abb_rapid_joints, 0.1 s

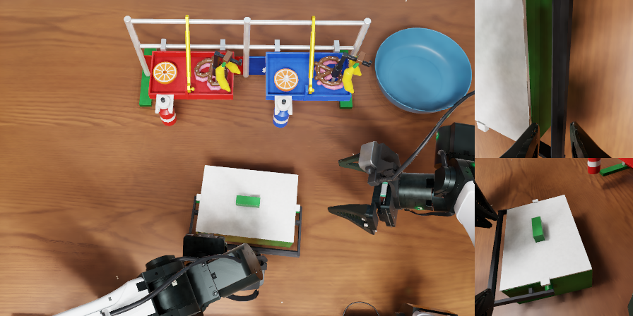R joints -8 79 45 -50 -64 -73, 242 -136 156, 18 88 -44, 94 -28 -19, 87. L joints -67 63 32 -43 -23 32, 146 83 82, 48 -10 -87, -87 6 -48, 21. Camera 28 32 901, 33 1 -94, 1 -100 -1
T_ROB_R: MoveAbsJ [-7.6,79.2,44.6,-50.0,-64.1,-72.7], vmax, fine, tool0;
T_ROB_R: g_MoveTo 87.5;
T_ROB_L: MoveAbsJ [-66.7,62.6,32.4,-42.6,-22.7,31.6], vmax, fine, tool0;
T_ROB_L: g_MoveTo 20.7;

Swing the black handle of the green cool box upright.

T_ROB_R: g_MoveTo 87.2;
T_ROB_L: MoveAbsJ [-66.1,64.3,32.6,-42.1,-22.4,32.3], vmax, fine, tool0;
T_ROB_L: g_MoveTo 19.7;
